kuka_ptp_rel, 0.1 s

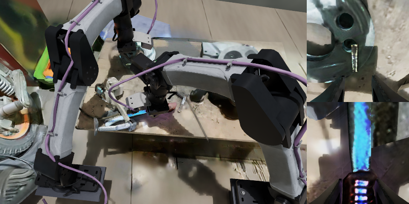R joints 53 128 96 -53 -9 -55, 247 63 28, -7 18 -98, 95 32 0, 37. L joints -16 147 143 -87 0 65, 468 174 80, -1 -1 -100, -99 -15 1, 29. Camera -31 10 618, 47 8 -88, 9 -99 -4

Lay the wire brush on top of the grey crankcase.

R: GRIP(14.9)
L: PTP_REL {A1 -0.01, A2 0.04, A3 0.05, A4 0.00, A5 0.00, A6 0.00}
L: GRIP(30.4)
